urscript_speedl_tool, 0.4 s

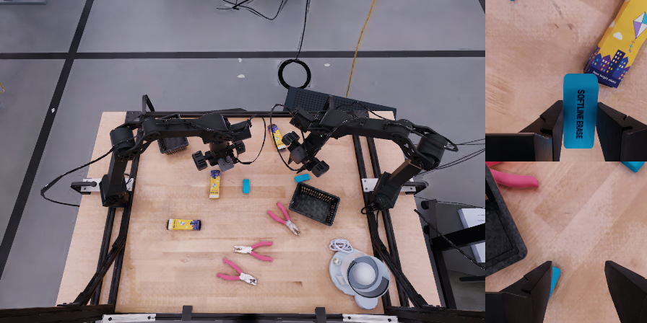R 174 945 403, -37 89 -27, -63 -3 77, 37. L -91 969 437, -3 100 0, -90 -3 -43, 23. Camera 1034, -1 91 41, 100 1 0

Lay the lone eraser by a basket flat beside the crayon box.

speedl(in_tool([-0.134, -0.107, 0.027, -0.27, 0.42, 0.60]), a=5) # right
rq_move(140) # right
speedl(in_tool([0.139, 0.030, 0.001, 0.01, -0.01, 0.86]), a=5) # left
rq_move(255) # left
